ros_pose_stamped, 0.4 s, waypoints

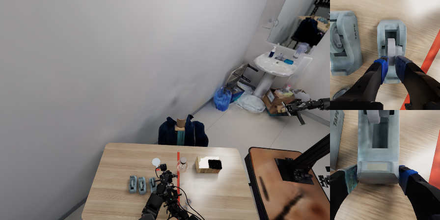R 300 77 25, 73 24 -64, 31 -95 0, 46. L 349 95 92, 24 7 -97, 29 -96 0, 9. Camera -69 66 1278, 68 4 -73, 6 -100 -1
right_pose: {position: {x: 0.3004, y: 0.0771, z: 0.0252}, orientation: {x: -0.894, y: -0.145, z: -0.418, w: 0.066}}
right_gripper: {position: 0.0459}
left_pose: {position: {x: 0.3489, y: 0.0954, z: 0.0918}, orientation: {x: -0.981, y: -0.146, z: -0.125, w: 0.017}}
left_gripper: {position: 0.0094}

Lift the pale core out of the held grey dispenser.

right_gripper: {position: 0.0013}
left_pose: {position: {x: 0.3477, y: 0.0954, z: 0.1036}, orientation: {x: -0.979, y: -0.141, z: -0.146, w: 0.020}}
left_gripper: {position: 0.0000}
